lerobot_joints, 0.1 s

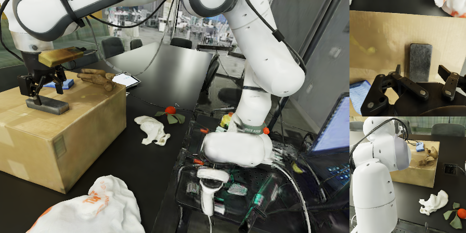R joints 19 42 3 -75 -3 117 16, 692 262 304, 0 -1 -100, -10 100 -1, 88. Camera 162 653 629, 18 -83 -53, -95 -29 14
{"j1.pos": 18.7, "j2.pos": 42.3, "j3.pos": 3.1, "j4.pos": -74.6, "j5.pos": -3.3, "j6.pos": 116.7, "j7.pos": 16.3, "grip.pos": 100}

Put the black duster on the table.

{"j1.pos": 18.7, "j2.pos": 45.6, "j3.pos": 3.1, "j4.pos": -70.9, "j5.pos": -3.2, "j6.pos": 116.6, "j7.pos": 16.0, "grip.pos": 100}
